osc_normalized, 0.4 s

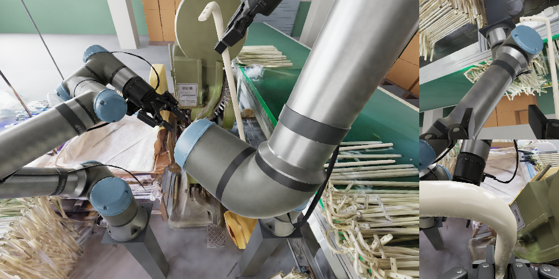R 145 -45 707, 33 52 -79, 94 -25 23, 12. L 127 85 488, -37 -76 -53, 89 -46 3, 61. Camera -334 2 830, 74 -4 -67, -3 -100 2

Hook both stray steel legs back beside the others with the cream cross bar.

[-0.206, 0.385, 0.087, 0.368, 0.096, -0.186, 1.00, 0.000, 0.000, 0.000, 0.000, 0.000, 0.000, -0.39]
